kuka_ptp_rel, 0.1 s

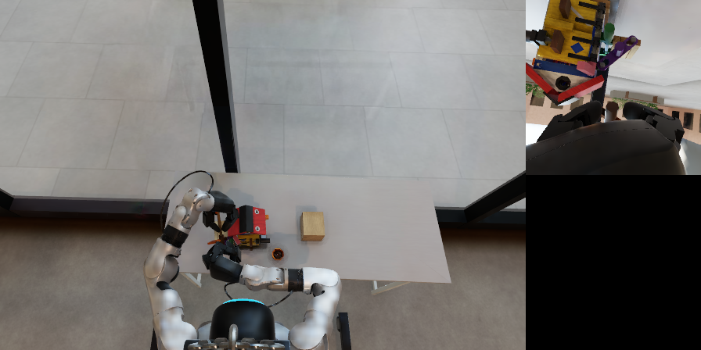R joints -56 -33 76 -25 -107 3 17, 266 77 187, 89 11 -44, -19 97 -15, 25, tips -20 71 129, -21 102 123, -51 43 53. L joints -73 38 -45 32 2 -9 -68, 306 82 215, -67 2 -74, 40 -83 -39, 6, tips 18 76 122, 13 84 121, 47 33 51. Camera 31 -30 1110, 45 -1 -89, 0 -100 2

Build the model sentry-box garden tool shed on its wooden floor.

R: PTP_REL {A1 0.04, A2 0.00, A3 0.10, A4 0.05, A5 -0.18, A6 0.08, A7 0.13}
R: GRIP(0.0)
R: SET_thumb({thumb_x 0.4, thumb_y 3.9, thumb_z -1.2})
R: SET_index({index_x 1.0, index_y -2.9, index_z -1.0})
L: PTP_REL {A1 0.01, A2 -0.01, A3 0.00, A4 0.00, A5 0.05, A6 0.06, A7 0.06}
L: GRIP(0.0)
